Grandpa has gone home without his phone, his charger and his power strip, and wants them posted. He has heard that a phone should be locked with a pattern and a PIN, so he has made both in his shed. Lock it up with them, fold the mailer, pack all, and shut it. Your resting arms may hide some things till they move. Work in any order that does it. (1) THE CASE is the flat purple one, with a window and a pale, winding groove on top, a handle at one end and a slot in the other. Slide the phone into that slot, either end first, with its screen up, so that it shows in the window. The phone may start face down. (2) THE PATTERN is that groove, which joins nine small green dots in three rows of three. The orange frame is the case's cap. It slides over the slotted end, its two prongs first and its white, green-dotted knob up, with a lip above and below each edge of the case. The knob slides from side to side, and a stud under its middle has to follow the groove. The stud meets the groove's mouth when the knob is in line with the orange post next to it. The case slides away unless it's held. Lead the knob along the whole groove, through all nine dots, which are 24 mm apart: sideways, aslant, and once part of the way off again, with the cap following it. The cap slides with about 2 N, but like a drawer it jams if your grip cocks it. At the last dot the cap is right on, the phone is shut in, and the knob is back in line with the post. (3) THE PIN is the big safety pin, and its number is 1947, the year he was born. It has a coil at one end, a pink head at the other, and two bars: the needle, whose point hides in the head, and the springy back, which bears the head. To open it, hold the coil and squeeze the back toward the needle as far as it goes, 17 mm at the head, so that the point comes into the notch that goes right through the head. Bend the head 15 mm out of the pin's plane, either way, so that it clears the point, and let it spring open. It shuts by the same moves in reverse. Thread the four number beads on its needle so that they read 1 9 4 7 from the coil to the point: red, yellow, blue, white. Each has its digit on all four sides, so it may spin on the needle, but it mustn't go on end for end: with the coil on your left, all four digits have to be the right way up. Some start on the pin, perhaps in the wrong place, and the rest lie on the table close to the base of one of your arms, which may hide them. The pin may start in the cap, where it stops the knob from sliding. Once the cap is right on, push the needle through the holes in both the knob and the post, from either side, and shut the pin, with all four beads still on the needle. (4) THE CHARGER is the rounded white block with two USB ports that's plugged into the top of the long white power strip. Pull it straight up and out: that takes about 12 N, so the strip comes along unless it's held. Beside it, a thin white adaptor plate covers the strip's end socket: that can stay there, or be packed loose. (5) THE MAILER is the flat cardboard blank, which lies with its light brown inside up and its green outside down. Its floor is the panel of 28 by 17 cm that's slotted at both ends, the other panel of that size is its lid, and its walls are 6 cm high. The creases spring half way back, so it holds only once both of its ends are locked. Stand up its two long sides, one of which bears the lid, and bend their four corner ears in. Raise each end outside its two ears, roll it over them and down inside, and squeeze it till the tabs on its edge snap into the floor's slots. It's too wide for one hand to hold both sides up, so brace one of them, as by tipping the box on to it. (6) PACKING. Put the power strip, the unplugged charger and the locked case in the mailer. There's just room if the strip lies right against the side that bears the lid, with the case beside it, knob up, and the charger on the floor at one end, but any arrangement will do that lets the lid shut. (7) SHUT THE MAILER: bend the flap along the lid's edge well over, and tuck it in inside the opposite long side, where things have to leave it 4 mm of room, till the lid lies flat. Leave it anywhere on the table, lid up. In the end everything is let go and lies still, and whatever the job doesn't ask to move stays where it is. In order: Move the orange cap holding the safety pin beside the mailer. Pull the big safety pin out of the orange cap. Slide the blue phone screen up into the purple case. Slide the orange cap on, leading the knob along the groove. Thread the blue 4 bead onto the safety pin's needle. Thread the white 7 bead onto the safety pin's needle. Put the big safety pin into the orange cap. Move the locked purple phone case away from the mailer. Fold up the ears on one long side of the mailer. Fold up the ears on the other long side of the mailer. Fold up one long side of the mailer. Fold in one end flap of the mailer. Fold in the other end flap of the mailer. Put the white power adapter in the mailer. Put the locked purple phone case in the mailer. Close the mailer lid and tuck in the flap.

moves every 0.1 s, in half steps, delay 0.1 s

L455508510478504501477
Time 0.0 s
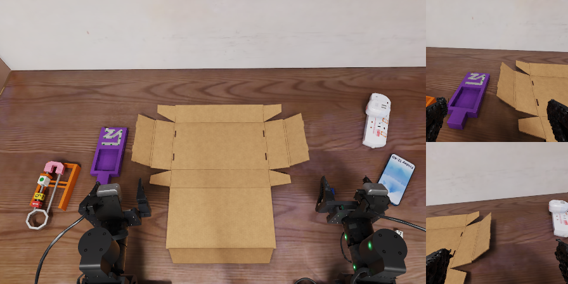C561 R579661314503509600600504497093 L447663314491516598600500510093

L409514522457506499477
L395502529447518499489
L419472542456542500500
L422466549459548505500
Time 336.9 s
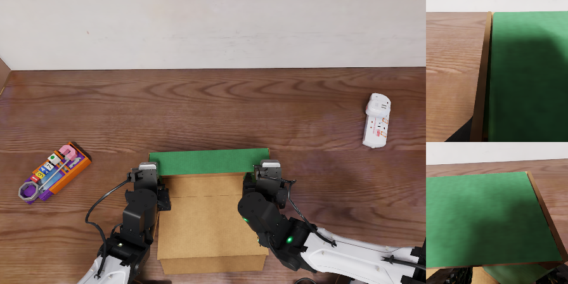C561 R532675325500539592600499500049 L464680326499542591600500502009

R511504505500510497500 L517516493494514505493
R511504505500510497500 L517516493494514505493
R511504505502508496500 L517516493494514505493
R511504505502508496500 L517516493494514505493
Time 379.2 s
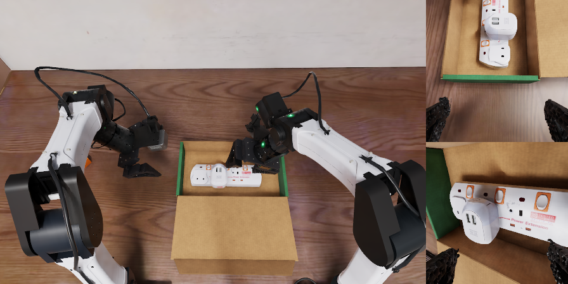C561 R521684331452588500588548499079 L470670331561579498499499400088

R512514503499502491500
R512514503499502491500
R511512505499502491500
R511512505499504491500
R510512503500504493500
R511512502500502493500
R511512502500502493500
R511514502500502493460
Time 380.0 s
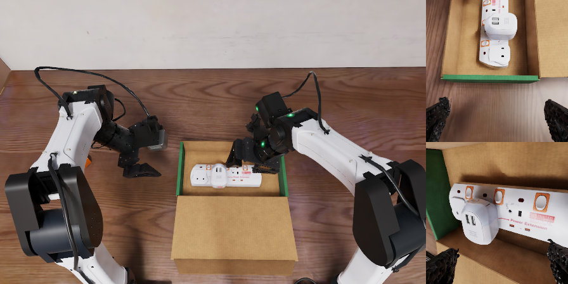C561 R521684331452588500588548499079 L470670331561579498499499400088

R511512502500502493460
R511512502500502493460
R511512502500502493460
R511514502500502493471
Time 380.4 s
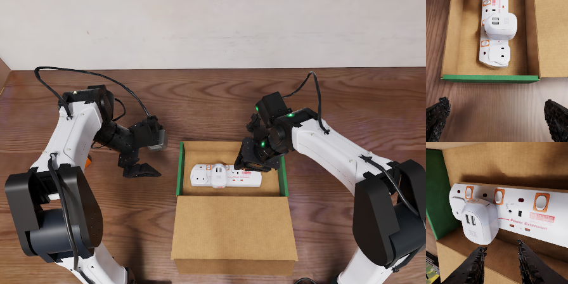C561 R521684331452588500588548499004 L470670331561579498499499400088

R511512502500502493500
R508512501498502494500
R508512501498502494500
R508512501498502494500
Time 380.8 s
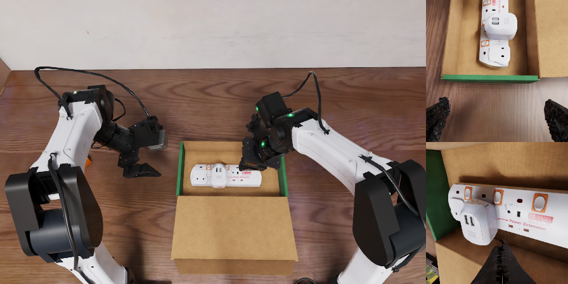C561 R521684331453588500588547499000 L470670331561579498499499400088

R508512501498502494500 L527512500
R508512501498502494500 L555524497500500497500
R508510501498502494500 L576530496501500494500
R507508500 L589522492499498491500
R502520499 L589514492500496490500
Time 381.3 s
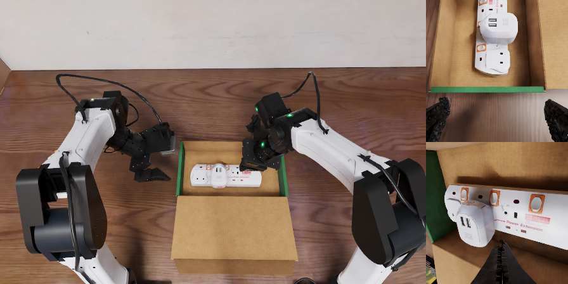C561 R522685331454589500589546498000 L479678330561579496497498400088

R499534498 L589508492500494490500
R496546495 L589506492499494488500
R500558483495502496500 L590506494499494488500
R503556480492502496500 L584510493499494488500
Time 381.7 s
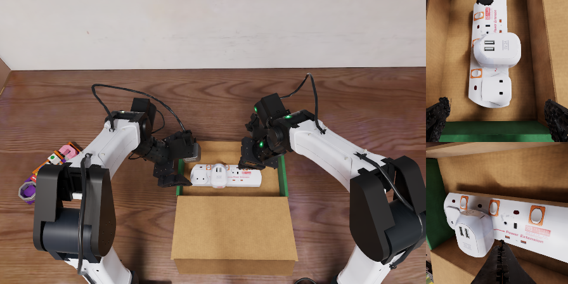C561 R521689333454588503589547499000 L492684330564577497497499400088

R502548479492500496500 L579510492497494490500
R500536480493500498500 L554502493494494492500
R500534480495498496500 L541506495495494494500
R497534480495498496500 L533516498498496494500
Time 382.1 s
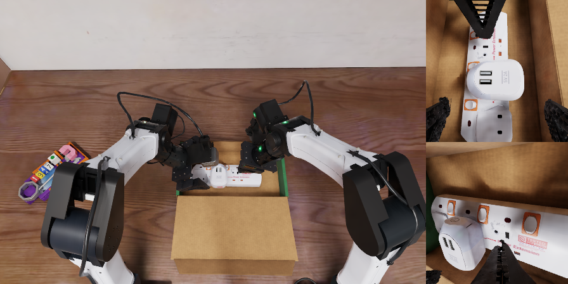C561 R521693333454589503589546498000 L501687329566575499499499400088

R497532480495498496500 L528514494496498495500
R497534480495498496500 L525518494495498496500
R497534480495498496500 L523518498
R499534478493498498500 L523518498
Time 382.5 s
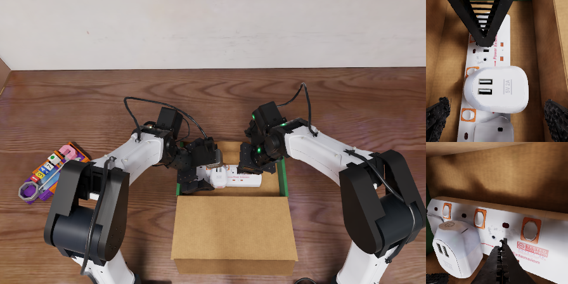C561 R521695334454589503589546498000 L504691329566575500500499400088

R501530477493498498500 L519512496
R499522478495498496500 L519510499
R499518478 L519510499
R499518478 L519514499
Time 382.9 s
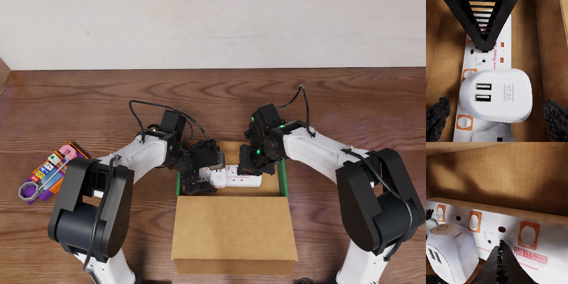C561 R521697333454589502589546498000 L505693329567575499501498400088

R500518480 L518516497
R500516480 L518512497
R500516480 L515508497
R499516481 L513502498
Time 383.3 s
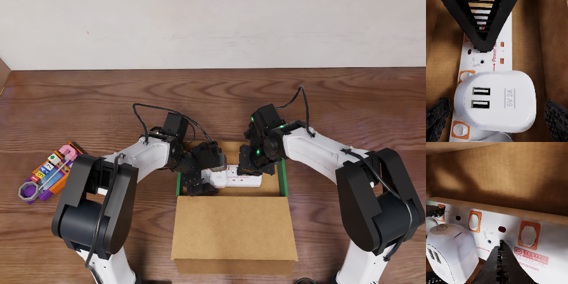C561 R521697333454589502589546498000 L506695329567574499501498400088

R500516480 L512502499
R500516480 L512502499
R500516480 L512502499
R500516480 L512502499
R500516480 L512502499
R499512486 L510500497
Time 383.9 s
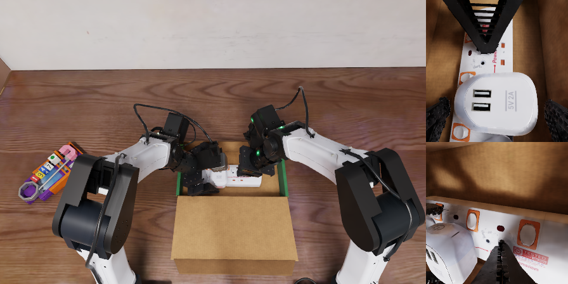C561 R521697332454589502589546498000 L507695329567574499501498400088

R499512486 L508500497
R501510487 L505500496
R501510487 L503500498
R501510487 L503500498
R501510487 L503500498
R501510487 L503500498
R501510487 L503500498
R501510487 L503500498
R501510487 L503500498
R501510487
R501510487
R502510486
R502510486
R501510487
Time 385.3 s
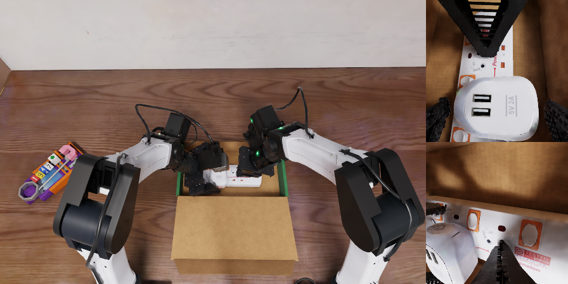C561 R520697332454589502589546498000 L507695329567574499500498400088

R509520481492500493500 L502500499500502500460
R516532474489502491500 L502500499500500500460
R524540468485502486500 L498498501500500500460
R529548462483502483500 L497498500500500500460
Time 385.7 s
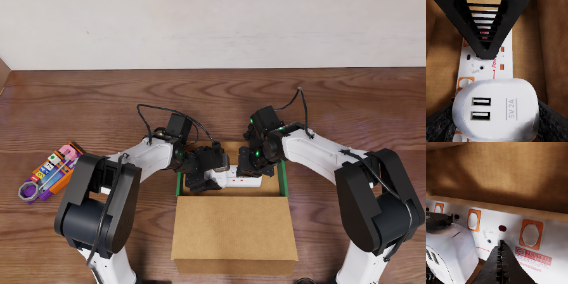C561 R520697332454589502589546498000 L508696328567574499500498400066

R528548464484502482500 L497498500500500500460
R533554461483502480500 L497498500500500500460
R537558456481502477500
R540562453480502475500
R543566451478502474500
R547570449477502472500
R548572447477502472500
R552574445476502470500
R550572446476502470500
R550572446476502470500
R550572446476502470500
R550572446476502470500
R550572446476502470500
R550572446476502470500
R550572446476502470500
R550572446476502470500
R550572446476502470500
R550572446476502470500
R550572446476502470500
R550576446476502470500
R550578446476502470500
R550582446476502470500
R550584446476502470500
R550588446476502470500
R550592446476502470500
R550592446476502470500
R552594445476502470500
R552594445475502469500
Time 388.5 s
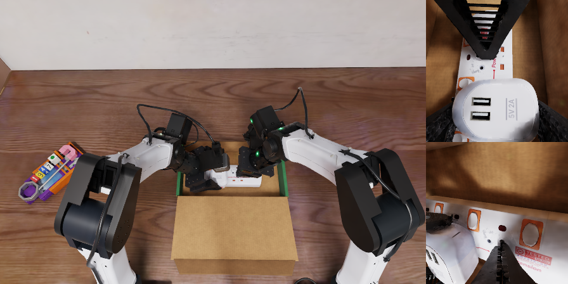C561 R520697332454589502589546498000 L508696328567574499500498400066

R552594445475502469500
R552596445475502469500
R552596445475502469500
R552596445475502469500
R552596445475502469500
R552596445475502469500
R552596445475502469500
R550596446475502469500
R550596446475502469500
R550596446476502470500
R550594446476502470500
R552596445475502469500
R552596445475502469500
R552596445475502469500
R550594446476502470500
R550594446476502470500
R552596445475502469500
R552596445475502469500
R552596445475502469500
R552594445476502470500
R550594446476502470500 L501496502
R552596445475502469500 L501490502
R552596445475502469500 L501482502
R552596445475502469500 L500478503
R552596445475502469500 L500472503
R552596450476502468500 L504468505
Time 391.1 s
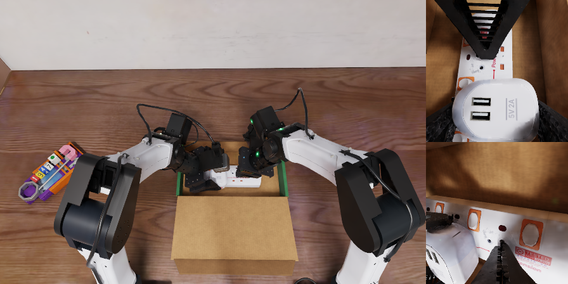C561 R520697332453588501588547498000 L507696328566575498500497400066

R553598451478504466500 L505466506
R556596452478504466500 L506462508505502496490
R558596450477504465500 L505458511506502495490
R559596452479504464500 L508456511506500495490
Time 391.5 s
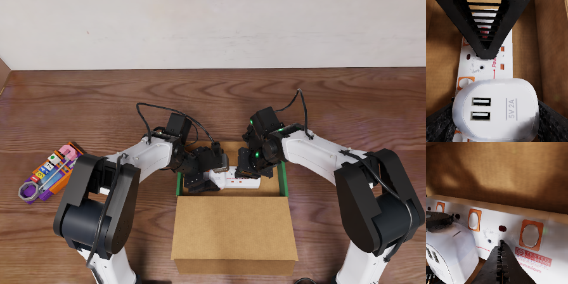C561 R519697331452587500587548498000 L507696327565576497500496400066

R559598455479502464500 L508454511507500492490
R561600455479504464500 L509450513507500492490
R560600456481504464500 L511448512507500492490
R561598458481504464500 L512446513507500492490
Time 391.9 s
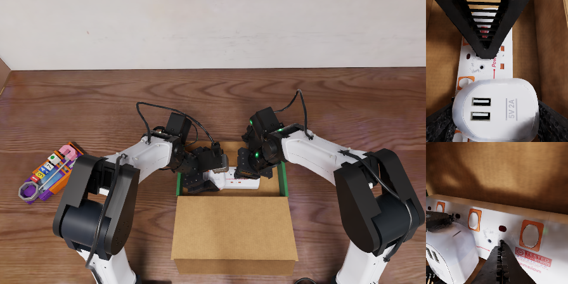C561 R518697331451587500587549498000 L506695327564577497500495400066

R564600456480504463500 L513444515507500490490
R565600457481504460500 L515442517507500490490
R565602457481504460500 L515442517509500489490
R567602459481504460500 L516440515509500489490
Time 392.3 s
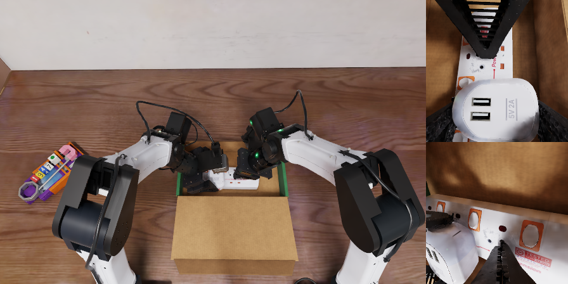C561 R518697330450586499586550497000 L506695327563577496500495400066

R567602459481504460500 L516438515509500489490
R567602459482504459500 L517436517509500489490
R568602461482504459500 L519434519509500486490
R571604461482504459500 L519434519509500486490
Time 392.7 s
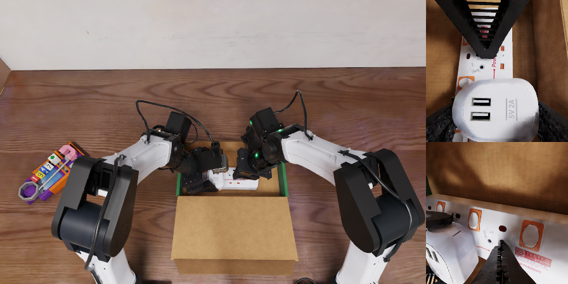C561 R517697330449586499586551497000 L505695326562578496500494400066

R571604461482504459500 L519432519509500486490
R571604461482504459500 L520430520509500486490
R571606461483504456500 L521430519511500485490
R572606463483504456500 L523430521511502485490
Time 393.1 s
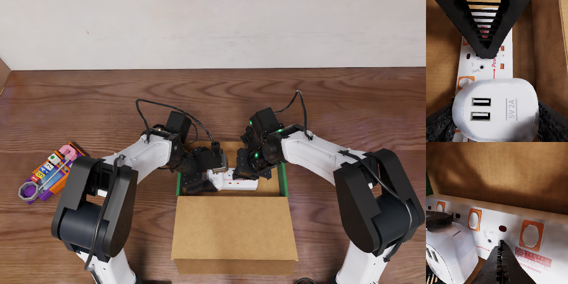C561 R517697330448586498586552497000 L505694326562579495501494400066

R572606463483504456500 L523428521511500485490
R573606464483504456500 L523428521513500483490
R573606464484504455500 L523426521513500483490
R573606464484504455500 L500500500500500500490
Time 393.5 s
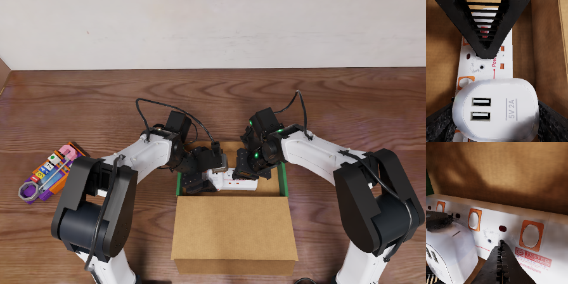C561 R517697330448585498585552498000 L505694326561579495500494400066

R575608463484504455500
R575608463484504455500
R575608463484504455500
R575608463484506455500
R575608463484506455500
R575608463483506456500 L503496500
R575608463483504456500 L503496500
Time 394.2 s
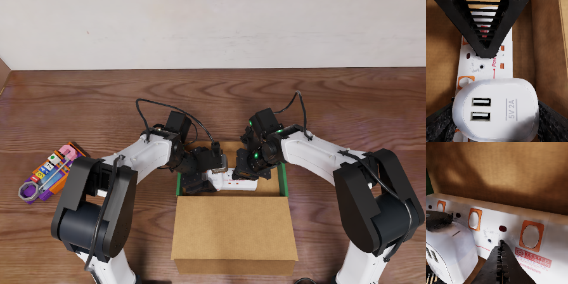C561 R517697330448585498585552498000 L504694326561579495500494400066

R575608463484504455500 L503496500
R576608465484506455500 L503494500
R575608463483506456500 L503496500
R576608465483506456500 L503494500
R576608465484506455500 L503494500
R576608465484506455500 L504492499
R576608465483506456500 L504490499
R576608465483506456500 L504488499
R576608465484506455500 L503486500
R576608465484506455500 L503484500
R576608465481506454500 L503482500
R576608465483506453500 L504480499
R576606465484506455500 L506478501
R576608465484506455500 L504476502
R576608465484506455500 L504474502
R576608465483506453500 L504470502
R577608463483506453500 L506470501
R576608465483506453500 L507468502
R577608466484506455500 L507466502
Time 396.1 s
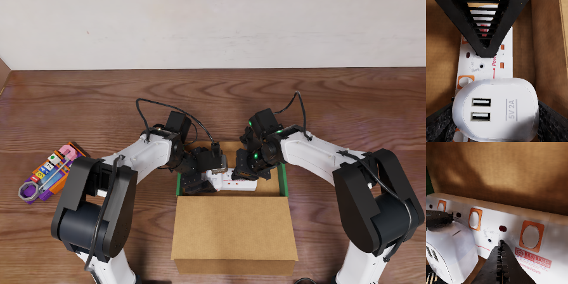C561 R516697330448585498585552498000 L504695326560580495500494400066

R577608466484506455500 L507462502
R578608465483506453500 L500500500500500500490
R580610467483506453500
R580610467483506453500
